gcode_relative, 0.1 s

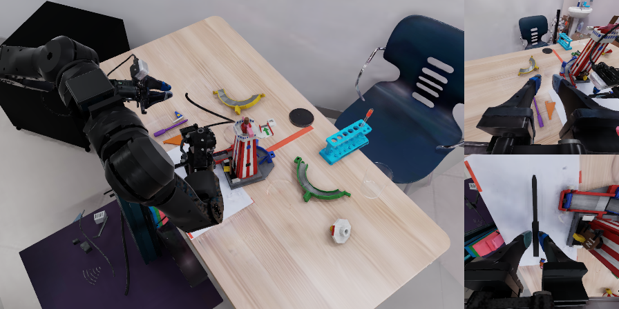R 197 23 60, 0 20 -98, 97 -22 -5, 11. L 236 215 202, 90 -34 -27, -35 -94 0, 20. Camera -98 -572 1094, 33 47 -82, 83 -56 1

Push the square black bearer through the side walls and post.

T1 G91 G1 X0.0 Y0.0 Z0.0 A0.0 B0.0 C0.0 S0.0
T2 G91 G1 X0.0 Y0.0 Z0.0 A0.0 B0.0 C0.0 S20.3
